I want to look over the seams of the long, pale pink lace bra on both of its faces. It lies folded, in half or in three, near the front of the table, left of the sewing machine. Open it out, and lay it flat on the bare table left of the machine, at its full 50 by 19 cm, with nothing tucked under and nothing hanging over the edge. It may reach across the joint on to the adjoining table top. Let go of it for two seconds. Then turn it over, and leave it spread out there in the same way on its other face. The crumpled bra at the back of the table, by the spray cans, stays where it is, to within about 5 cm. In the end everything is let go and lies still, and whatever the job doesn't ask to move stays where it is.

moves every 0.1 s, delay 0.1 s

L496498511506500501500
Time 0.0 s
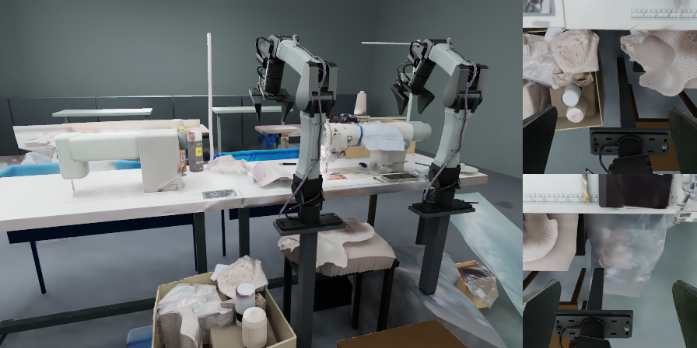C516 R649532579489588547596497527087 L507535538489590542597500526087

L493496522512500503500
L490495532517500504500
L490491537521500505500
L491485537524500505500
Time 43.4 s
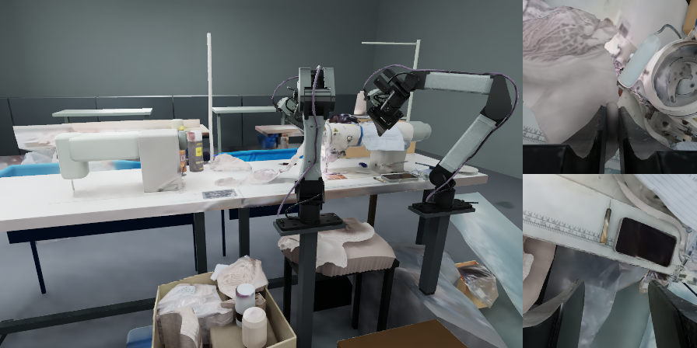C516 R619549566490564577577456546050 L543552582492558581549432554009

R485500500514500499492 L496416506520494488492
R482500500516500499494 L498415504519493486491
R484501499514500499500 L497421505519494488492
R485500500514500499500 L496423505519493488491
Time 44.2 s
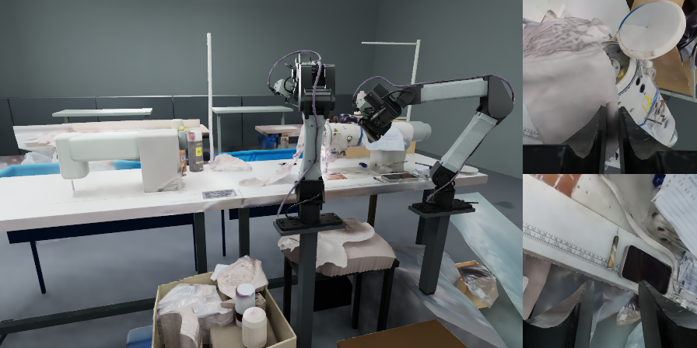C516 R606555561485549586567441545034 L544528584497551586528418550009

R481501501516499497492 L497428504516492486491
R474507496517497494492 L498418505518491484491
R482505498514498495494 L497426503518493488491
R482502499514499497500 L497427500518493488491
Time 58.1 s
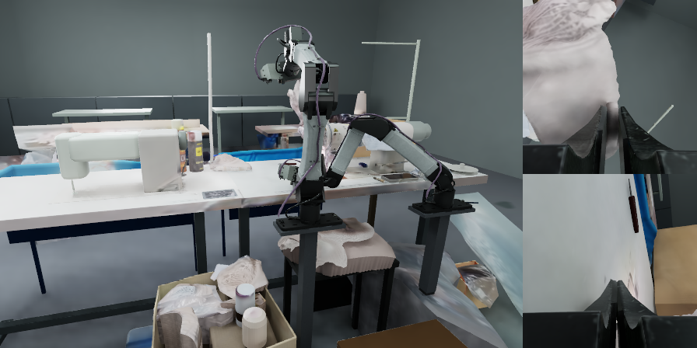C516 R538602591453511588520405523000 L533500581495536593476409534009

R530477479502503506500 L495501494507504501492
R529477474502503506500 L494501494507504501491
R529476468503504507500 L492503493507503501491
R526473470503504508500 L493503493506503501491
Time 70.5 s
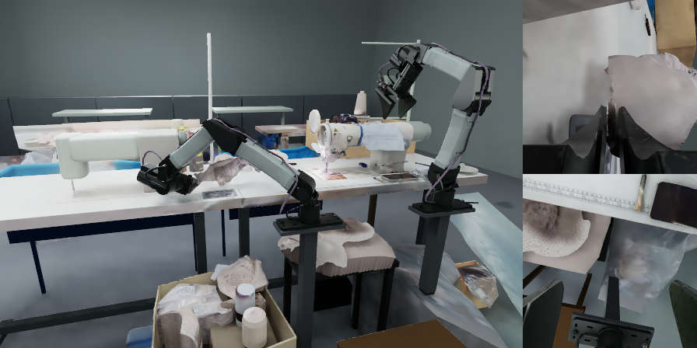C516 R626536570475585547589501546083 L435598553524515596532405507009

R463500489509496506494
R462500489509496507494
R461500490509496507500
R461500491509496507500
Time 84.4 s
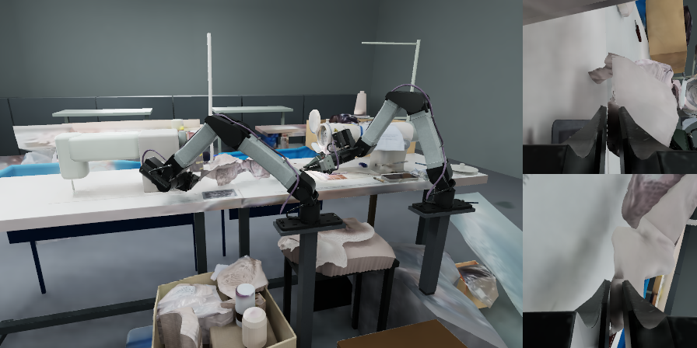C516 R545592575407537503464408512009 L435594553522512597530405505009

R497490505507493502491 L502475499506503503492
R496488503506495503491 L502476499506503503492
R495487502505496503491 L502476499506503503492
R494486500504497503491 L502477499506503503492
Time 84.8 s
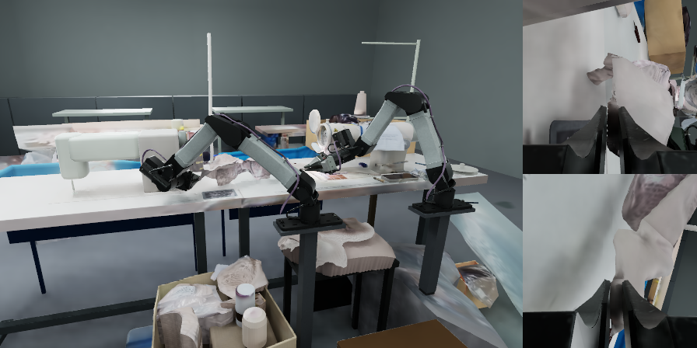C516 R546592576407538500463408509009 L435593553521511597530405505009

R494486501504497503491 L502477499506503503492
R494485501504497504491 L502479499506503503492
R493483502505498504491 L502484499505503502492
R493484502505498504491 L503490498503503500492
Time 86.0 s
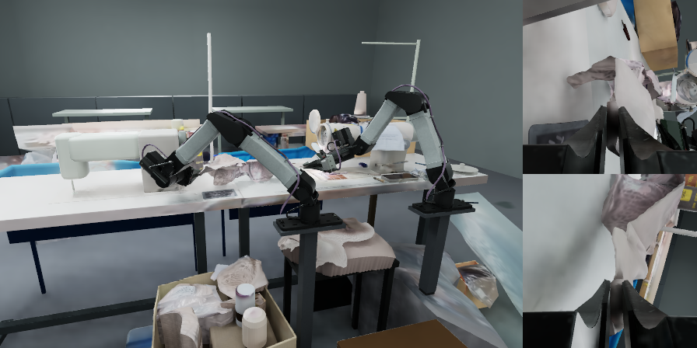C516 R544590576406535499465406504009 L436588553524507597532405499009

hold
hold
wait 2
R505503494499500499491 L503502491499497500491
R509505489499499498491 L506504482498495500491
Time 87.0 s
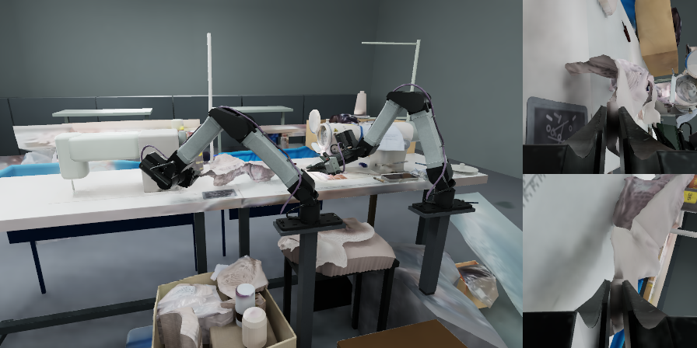C516 R548593573407537498463407506009 L438587545518507598532405501009

R509510479502497498491 L512524480494490499491
R508512478502497497492 L507524481493490500491
R506508483502498497491 L504519487494492500492
R505510484501498497491 L503517490495493501492
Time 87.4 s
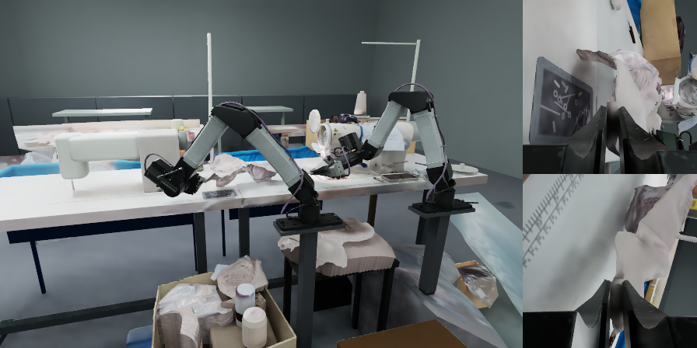C516 R551595568408538497462408504009 L442591538511509599530405506009

R505512485501499497492 L503518492495494501492
R506515485500500496492 L505519491495494500492
R505513487500500496492 L502516494495495500492
R505513489500500496492 L502515494495495501492
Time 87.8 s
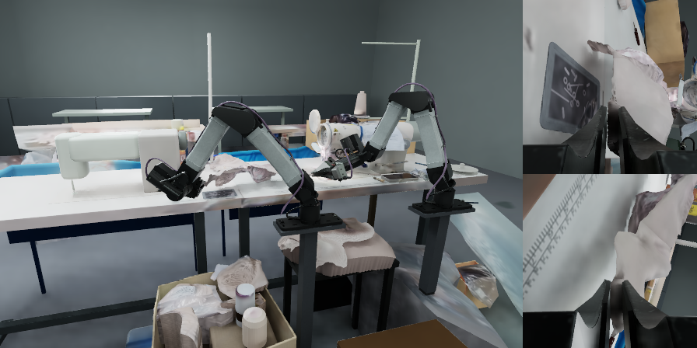C516 R552596565407537496462407503009 L444593535508510599529405507009

R506514490500501496491 L501515495495496501492
R507516490499501495492 L503517494495495501492
R508517490499501495492 L503518493495495501492
R508518491499501495492 L504519492495495500492
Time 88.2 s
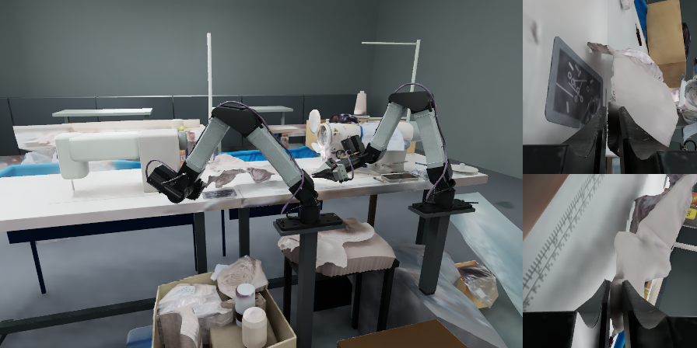C516 R552596564407537495463407502009 L444595533507510599529405508009

R508518491499501494492 L502517494495495501492
R507517493499501494492 L501515496495496501492
R506516494499502494492 L501514498495496501492
R506516494499502494492 L500513498495496501492
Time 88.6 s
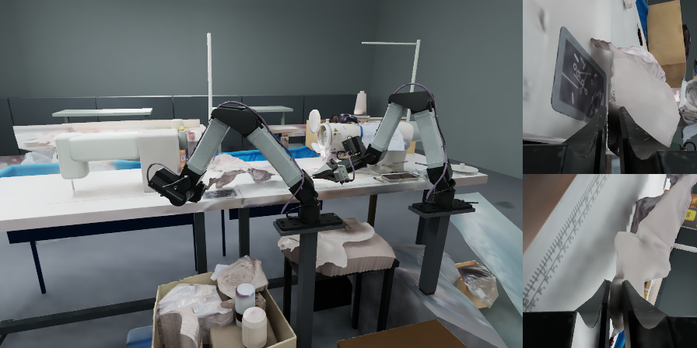C516 R553597563407537495463407501009 L445596532505510599528405508009

R506516494499502494492 L500512498495496501492
R506516495498502494492 L500512498495496501492
R506514496498501495492 L498511499495496501492
R505512497498501495492 L497509500496497501492
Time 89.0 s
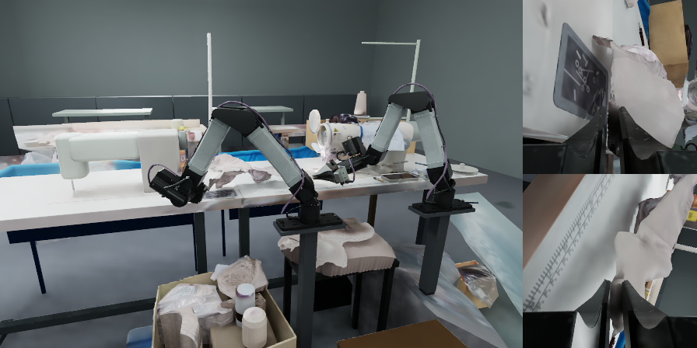C516 R553598562407538495462407501009 L446597531505511599529405509009

R505511498498501496492 L496507500496497500492
R504510498498501496492 L497506500497498499492
R505510499498501496492 L497505500497498499492
R504509500498501497492 L498504500
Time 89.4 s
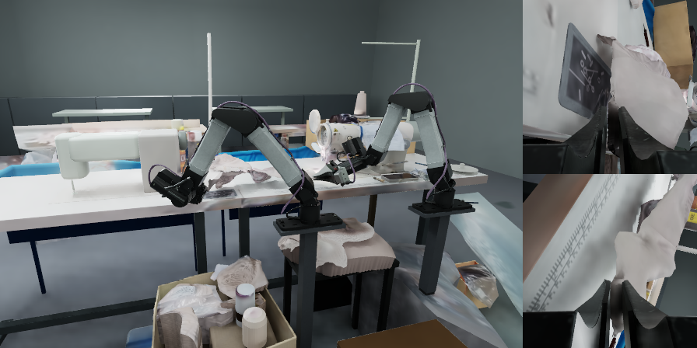C516 R553598561408538495462408501009 L446598531504512599530405511009

R504507501498501497492 L498504500
R504507501498501497492 L499503500
R503506501498501498492 L499503500
R503505501 L500502500
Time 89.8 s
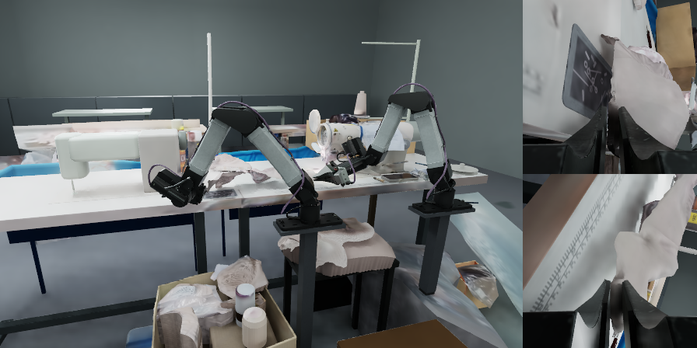C516 R553599561408539495461408501009 L445598531503514599530405512009

R502504501
R502504501
R502504500
R502504500
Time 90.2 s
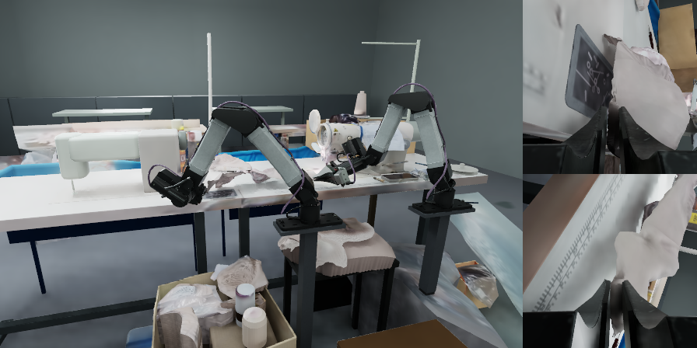C516 R553599561408540495460408501009 L445599531502514599530406513009

R501504500
R501503500
R501503500
R501503500
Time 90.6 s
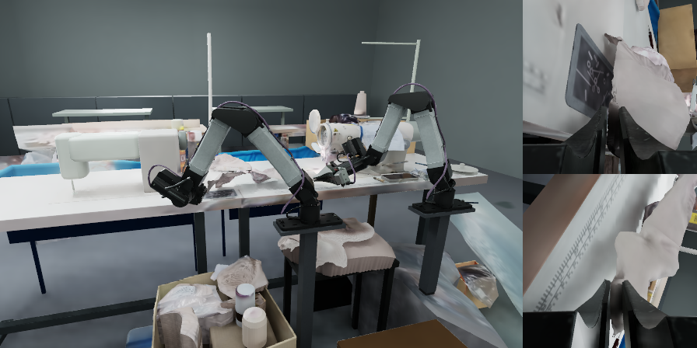C516 R554599561408540495460408501009 L445599531502515599529405513009

R501503500
R501502500
R494504499 L495501499
R488505497 L489502497
R484506497 L484503496
R481503498 L481505495
R481498501 L485510494
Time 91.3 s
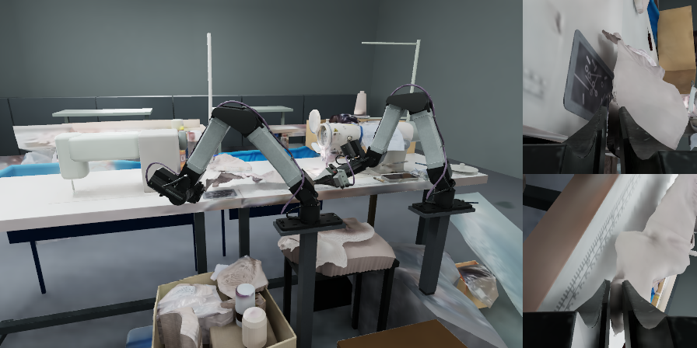C516 R553602559409542494458409503009 L442597531502515599530406514009

R484496502502500502491 L493512495
R484497499 L495510495503502499491
R482497497502499503491 L494507496503502500491
R480496496501498503491 L494506496505503499491
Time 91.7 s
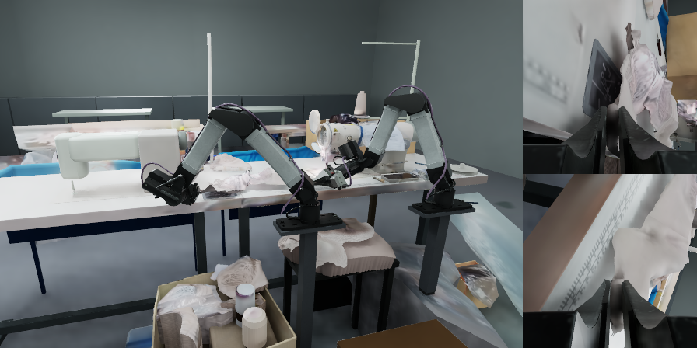C516 R551603560410543497457410504009 L438600530499519598530406519009

R478496493501497503491 L496504497506504498491
R480497493500497503491 L499503498507504498491
R483497492500496503491 L502502499507504498491
R485497492500496503491 L504501499507504498491
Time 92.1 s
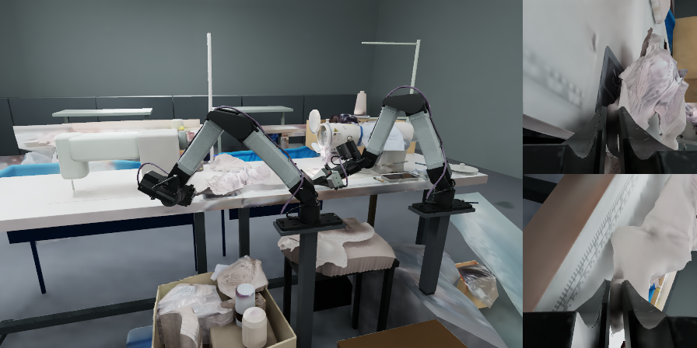C516 R549603561410543499457410503009 L436601529499521598531407520009

R486496492500496503491 L504501499507504499491
R486496493500496503491 L503500500508504499491
R486496493500496503491 L503500500508504499491
R487495494500496503491 L504498500508504499491
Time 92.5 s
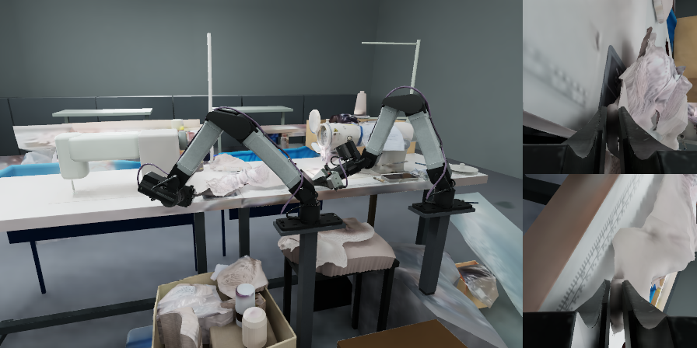C516 R549604561410543499457410503009 L436602529499521598530407521009

R487496494500496503491 L504494500507504500491
R487496494500496503491 L504491501506503500491
R487496494500496503491 L503491501505502500492
R489496493500496503491 L503493501504502499492
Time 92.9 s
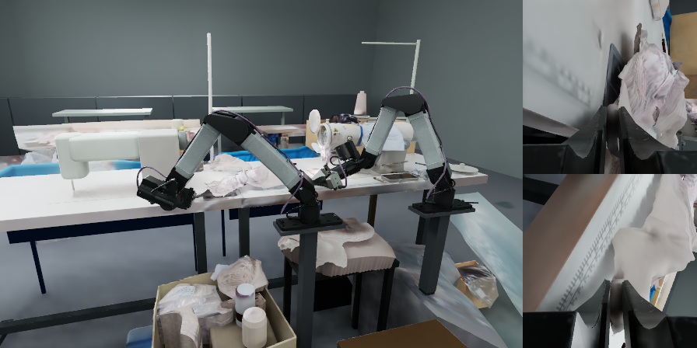C516 R548604561410543499457410503009 L436603528501518598530406517009

R490496492499496503491 L503495501503501499492
R490496493499496503491 L502497501
R490496493500496503491 L502498501
R490495493500496503491
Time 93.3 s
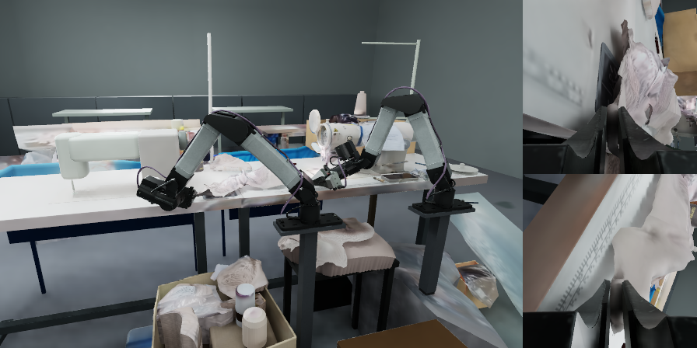C516 R548604561410543499457410503009 L436601529502515599530406514009

R490495493500496503491
R490495493500496503491
R491495493500496503491
R491495493500496503491
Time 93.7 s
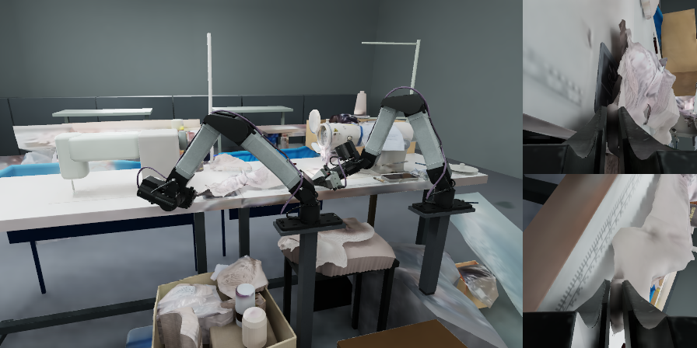C516 R548604561410543499457410503009 L437601529502515599529405514009

R490495493500496503491
R491496493500496503491
R491496493500496503491
R492490497500496502491 L499495506500501500492
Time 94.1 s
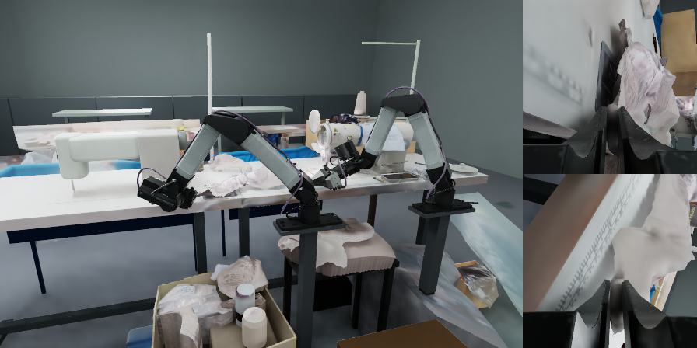C516 R548604561410543499457410503009 L437602529502515599529405514009

R493486500500496501491 L499492512500502500492
R494481503500496500491 L499490516500503501492
R496477505500496499491 L498487520500504502492
R498479508500496500491 L498488527500506502492
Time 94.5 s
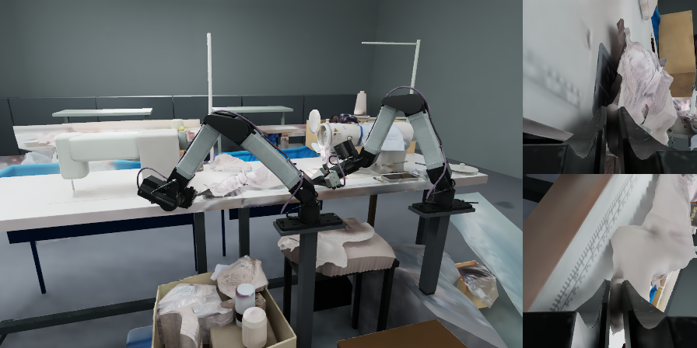C516 R547603562411545499455411504009 L437601530502515599527405513009

R497480511502497501491 L495488532500507503492
R497480515503497502491 L493490534500508504492
R498481518504498503491 L493495535500508502492
R498481516504499503491 L496502524499505499492
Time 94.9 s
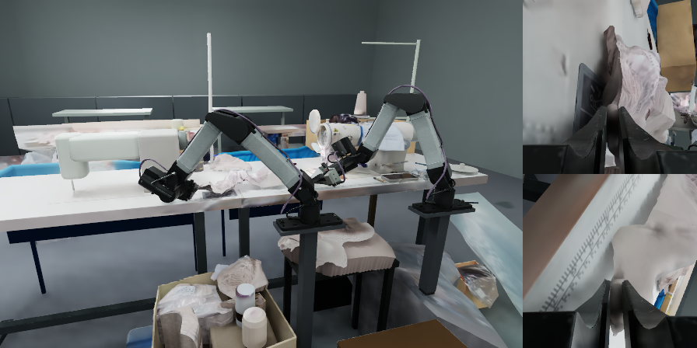C516 R547603563412548496452413506009 L436596538509514599533406510009

R499482517504499503491 L499509521498504496492
R499483518505500503491 L500511519498504495492
R499483520505501503491 L499510521498505496492
R499484519506501503491 L501510519498504496492
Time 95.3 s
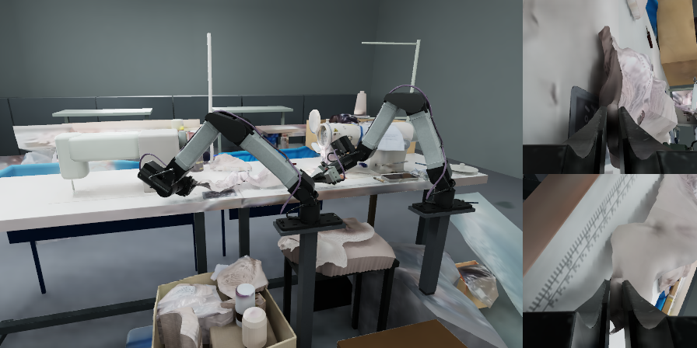C516 R547602564413548494451413507009 L434595544513514598535407508009

R498484519506501503491 L503509516498504496492
R498485519506501503491 L502510514498503496492
R498484519506501504491 L501510515498503497492
R498485519506501504491 L502511516498504497492
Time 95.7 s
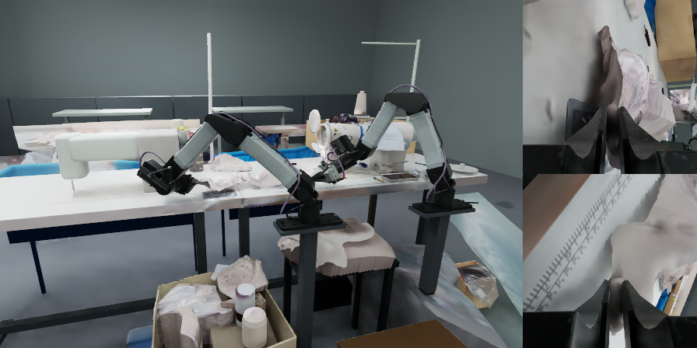C516 R548602566413549495450413507009 L434595547516514598534406508009

R497485518506501504491 L502510516498504497492
R497485518506501504491 L502511516498504497492
R496485517506500504491 L503511513498503498492
R496485516506500504491 L503511510
